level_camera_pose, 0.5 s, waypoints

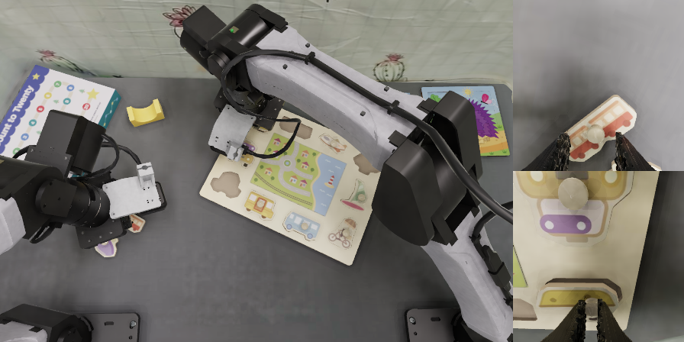R 3 598 285, 8 99 13, -90 1 43, 10. L -215 598 103, 12 99 5, 34 1 -94, 31. Camera 627, 1 96 29, 100 -1 0
R501650321508599513410501543010 L446649276512599505534501406031

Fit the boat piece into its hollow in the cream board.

R500651321508599513410502543023 L446652275512599504534499406032
